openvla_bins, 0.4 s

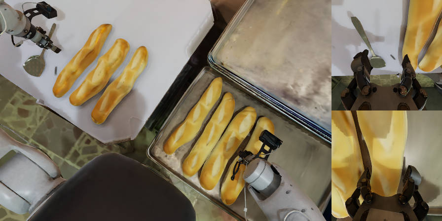R 330 187 856, 21 -4 98, 79 59 -15, 97. L -464 -265 881, 12 8 99, 80 58 -14, 84. Camera 890, 0 -24 -97

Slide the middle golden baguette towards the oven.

128 128 128 128 128 128 202 90 116 131 138 136 126 182
